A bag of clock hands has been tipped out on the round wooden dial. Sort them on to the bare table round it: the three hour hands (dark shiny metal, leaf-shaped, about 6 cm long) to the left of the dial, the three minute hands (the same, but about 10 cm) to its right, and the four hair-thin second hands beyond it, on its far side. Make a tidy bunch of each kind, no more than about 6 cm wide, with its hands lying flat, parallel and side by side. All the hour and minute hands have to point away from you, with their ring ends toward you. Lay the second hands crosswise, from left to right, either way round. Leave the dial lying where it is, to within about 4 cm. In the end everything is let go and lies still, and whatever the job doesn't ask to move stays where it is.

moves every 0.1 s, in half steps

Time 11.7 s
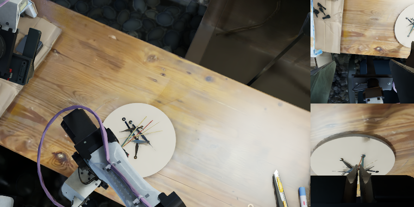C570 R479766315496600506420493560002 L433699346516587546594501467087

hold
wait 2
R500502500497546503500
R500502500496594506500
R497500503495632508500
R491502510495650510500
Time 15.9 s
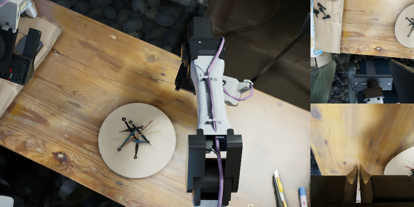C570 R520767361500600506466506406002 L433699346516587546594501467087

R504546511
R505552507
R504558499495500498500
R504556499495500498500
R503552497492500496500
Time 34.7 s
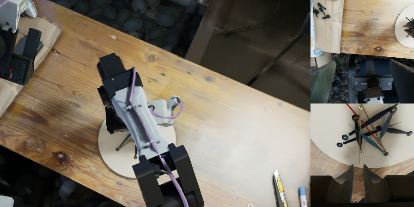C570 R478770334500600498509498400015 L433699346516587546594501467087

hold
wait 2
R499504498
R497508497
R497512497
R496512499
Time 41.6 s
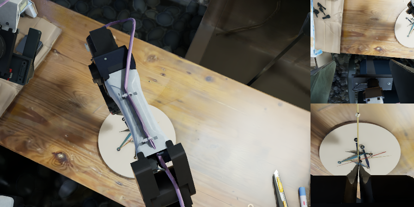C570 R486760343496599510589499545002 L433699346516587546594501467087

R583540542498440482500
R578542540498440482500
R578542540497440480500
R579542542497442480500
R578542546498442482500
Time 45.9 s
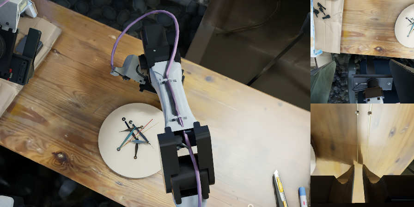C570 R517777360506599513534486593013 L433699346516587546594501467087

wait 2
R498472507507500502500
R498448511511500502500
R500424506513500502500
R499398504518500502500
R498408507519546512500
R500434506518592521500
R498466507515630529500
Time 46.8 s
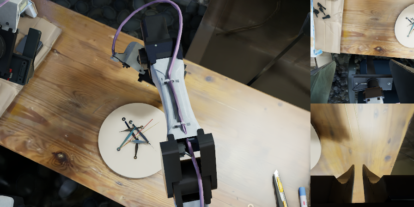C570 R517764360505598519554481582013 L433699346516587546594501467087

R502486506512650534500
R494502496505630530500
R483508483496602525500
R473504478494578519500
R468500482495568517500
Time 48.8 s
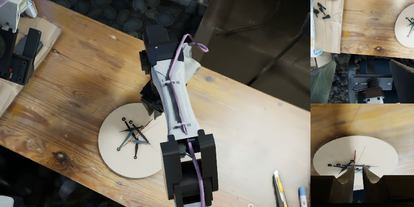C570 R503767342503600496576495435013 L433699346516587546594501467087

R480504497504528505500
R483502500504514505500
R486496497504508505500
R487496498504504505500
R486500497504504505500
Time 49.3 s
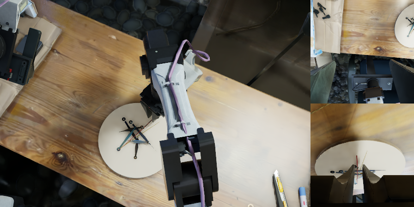C570 R502771342502600496571495429013 L433699346516587546594501467087

R487500498504502505500
R488496496
R489490498
R487488498
R487488498
R487488500
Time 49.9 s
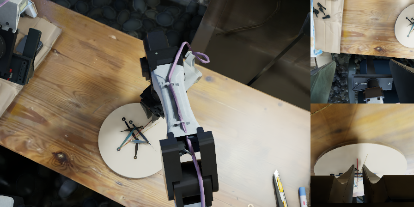C570 R502772342502600496571495429013 L433699346516587546594501467087

R487486498
R489488500
R492488501
R496492501
hold
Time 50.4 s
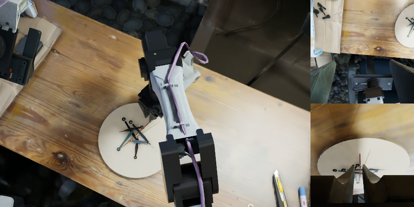C570 R501770342500600497570498429013 L433699346516587546594501467087

hold
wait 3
R501506497
R498510494
R500514494
R499512496
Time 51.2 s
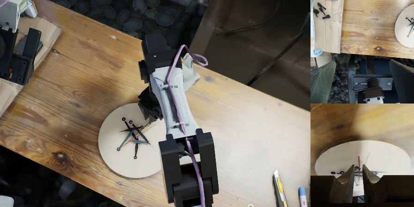C570 R501773341500600497570498429013 L433699346516587546594501467087

R499512498
R500514500
R499512498
R499514498
R499516498
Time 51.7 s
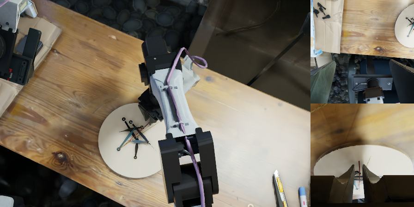C570 R501775342500600498570498429013 L433699346516587546594501467087

R499516498
R499512498
R499510496
R499508498
R499508498
R499508498
R499508498
R499508498
R499508498
R501508497
R501508497
R501508497
R501508497
R501508497
R501508497497500499493
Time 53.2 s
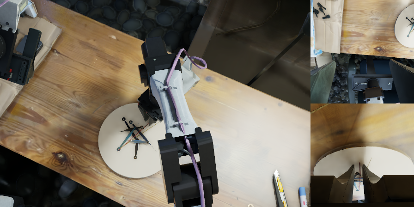C570 R500775342500600498570499429011 L433699346516587546594501467087

R501508497497500499493
R499506498
R499506498
R500506500
R499506498
R499492503503500501500
R498478507507500502500
R498464507509500501500
R498452507511500502500
R508442497511514502500
R515432488514530503500
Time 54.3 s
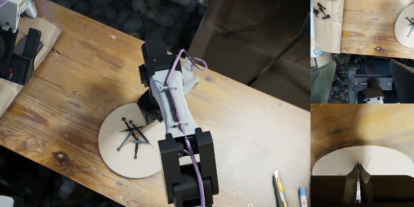C570 R500775340500600497568498427002 L433699346516587546594501467087

R514432491514528503500
R510438505516520503500
R507450512514510503500
R507462508511506502500
R507462508511504502500
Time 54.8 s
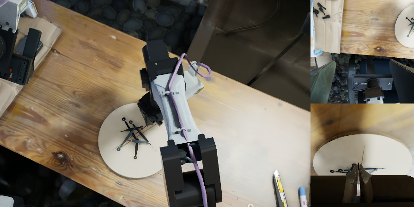C570 R500772339500600499562499422002 L433699346516587546594501467087

R509462507511504502500
R508462510511504502500
R508472510507502502500
R506488504
hold
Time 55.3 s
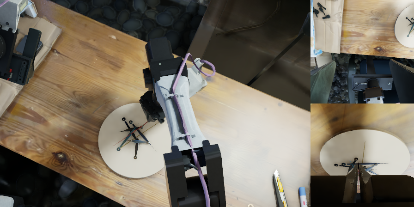C570 R501767340499600504561504421002 L433699346516587546594501467087

hold
hold
R510500511498516501500
R520500520498532501500
R529500532499546503500
R530504536496552501500
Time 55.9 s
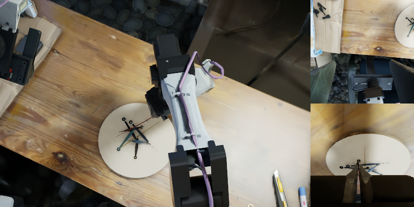C570 R505765342498600505548505413002 L433699346516587546594501467087

R527510535494556502500
R526518535492556503500
R527522533492556501500
R527522535492558501500
R527522535492558501500
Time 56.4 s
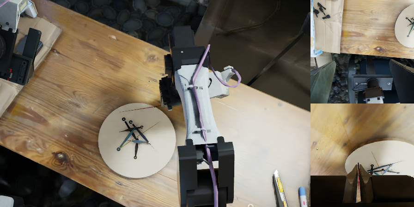C570 R511764349498600503515503401002 L433699346516587546594501467087

R529522534492558501500
R529524534494558500500
R529526534494558500500
R526528531492558501500
R524532525492558501500
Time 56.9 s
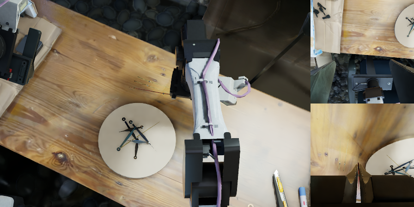C570 R517764355498600501480501402002 L433699346516587546594501467087

R515546518494542500500
R508552510494526500500
R501556504493514498500
R500562494491506499500
R500564489489504500500
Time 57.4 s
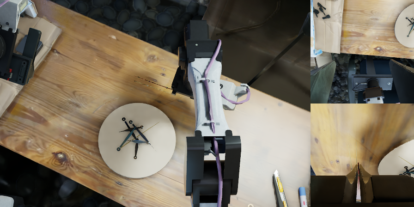C570 R518767358498600503467502406002 L433699346516587546594501467087

R499562485487502498500
R500556487489502500500
R500556487489502500500
R500558487489500500500
R500554487489500500500
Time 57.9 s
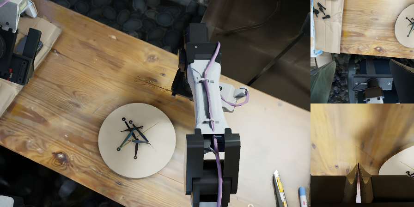C570 R518770358498600502466502406002 L433699346516587546594501467087

R499552485489500500500
R499548485489500500500
R499544485489500500500
R500542487489500500500
R500542487489500500500
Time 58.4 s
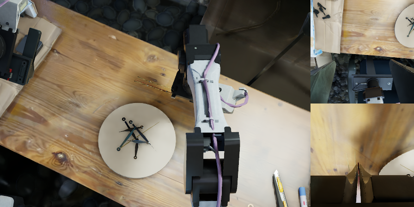C570 R518773357498600501466500406002 L433699346516587546594501467087

R500536487491500499500
R499520492
R499504498
hold
hold
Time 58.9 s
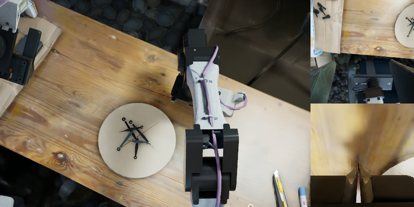C570 R518777356498600497466497406002 L433699346516587546594501467087

R501500502502500499511
R501500502502500499511
R500500500499500498506
hold
hold
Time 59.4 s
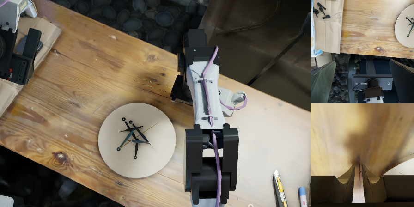C570 R518777356498600498466498406012 L433699346516587546594501467087

hold
R502474506506500500500
R502450510511500500500
R500424506515500499500
R499398504517500500500
R485396493516484498509
R468410482514468497509
R457436469509454497506
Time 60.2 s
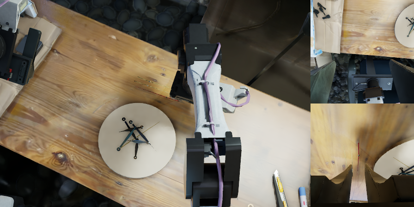C570 R517766355498600503471502404021 L433699346516587546594501467087

R444456456503444497500
R441466449501440496500
R446468449503438497500
R448466451503438497500
R450464454506438498500
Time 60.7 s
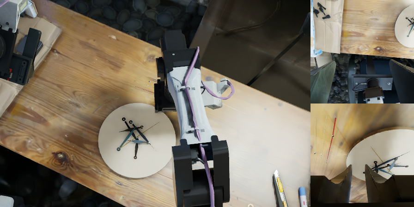C570 R505766346499600499505499400021 L433699346516587546594501467087

R448466455506438498500
R449468452506440498500
R447470453506440498500
R450472454506440498500
R450474456506438500500
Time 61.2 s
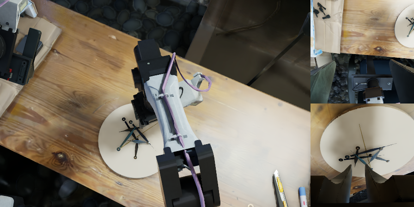C570 R494766336500600496540496408021 L433699346516587546594501467087

R451476458506438500500
R451478458506440500500
R452478460507440502500
R467476474507456502500
R473480478507456502500
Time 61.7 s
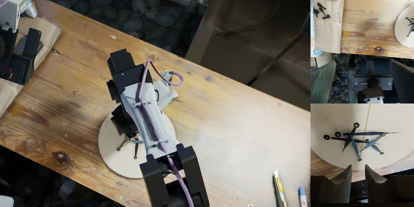C570 R485767328501600494567495426021 L433699346516587546594501467087

R476484481507456502500
R479486484507460502500
R487494488505472502500
R496500495505484502500
R501502496505490502500
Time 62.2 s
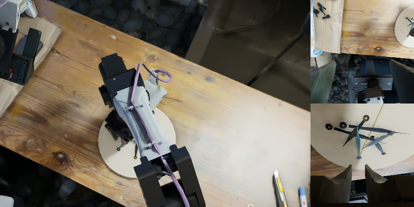C570 R483769326501600495578496437021 L433699346516587546594501467087

R499502496504492501500
R499502496504494501500
R497502499504494501500
R499504496503494501500
R499502496503494501500
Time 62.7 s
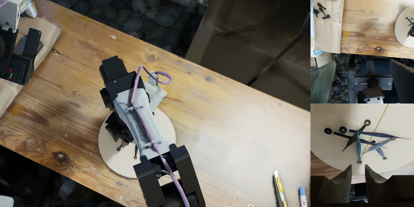C570 R483771326501600496578497438021 L433699346516587546594501467087

R499500496503494501500
R499498496503494501500
R499496496
R499494496
R499492496
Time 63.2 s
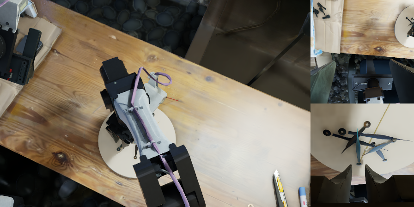C570 R483772326501600496579497438021 L433699346516587546594501467087

R499492496
R497492499
R497490499
R496488501
R496488501
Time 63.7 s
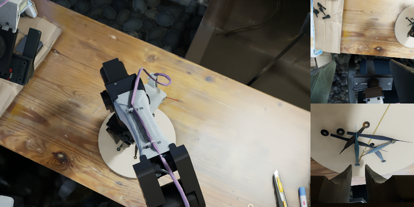C570 R483772326501600496580497440021 L433699346516587546594501467087

R497488503
R499490503
R498496501
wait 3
R500504500
R500508500
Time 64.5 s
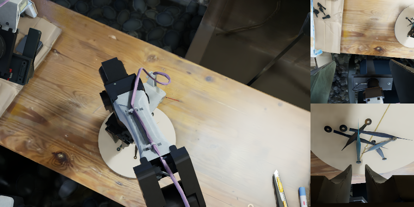C570 R483771326500600498580499440021 L433699346516587546594501467087

R500514500
R501518497
R501520496
R501524496
R502520495
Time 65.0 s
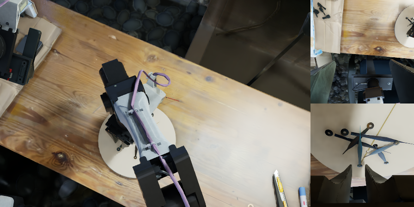C570 R482773326500600499580500440021 L433699346516587546594501467087

R502522495
R502526495
R502526495
R502522493495502498500
R502520495495502498500
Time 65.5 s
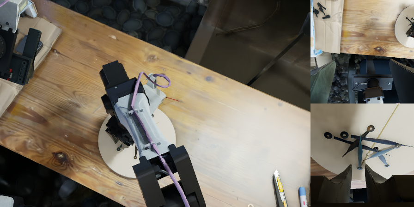C570 R482774326499600500580500440021 L433699346516587546594501467087

R502518495495502498500
R502518495495502498500
R502518495495502498500
R502518495495502498500
R502518495495502498500
R502516495
R501512497
R501508497
R501506497
R501506497
R501506497
R501506497
R501508497
R501508497
R501506497
R501506497
R501508497
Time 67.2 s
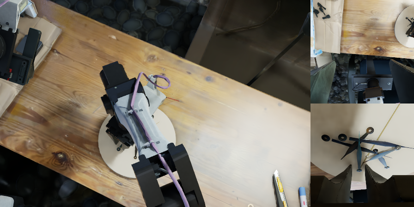C570 R482775326500600498580499440021 L433699346516587546594501467087

R501506497497500499484
R501506497497500499484
R500506500499500498493
R500506500
R500506500
R500506500
R499492504503500501505
R496478508507500502500
R496466508510500503500
R496454508510500505500
R498442507512484504500
R498432507515470505500
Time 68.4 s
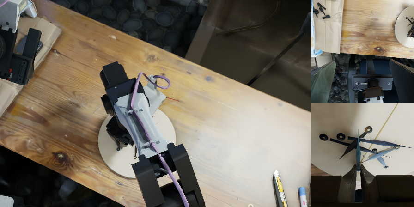C570 R483775325500600498581498441006 L433699346516587546594501467087

R497432510515470505500
R497434514517478505500
R494434519517486507500
R493434522517492507500
R494434524518494508500
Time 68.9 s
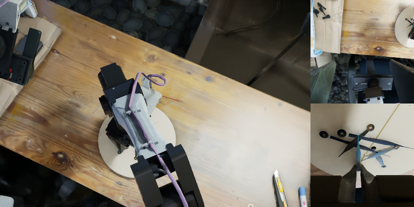C570 R483775324501600497586498449006 L433699346516587546594501467087

R494434524518494508500
R495442521517496507500
R497458514510498505500
R499482504
hold
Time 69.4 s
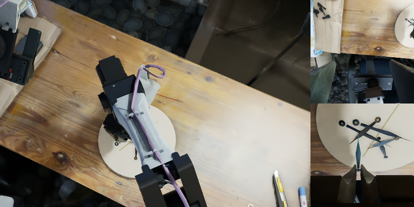C570 R482766327498600505587505451006 L433699346516587546594501467087

R503504497
R504504499
R503504497
R501504497
R501504497
R501504497
R501504497
R499504498
R499504498
R526504484497498499500
R553504470497494499500
R572502457497492499500
R580492463500492500500
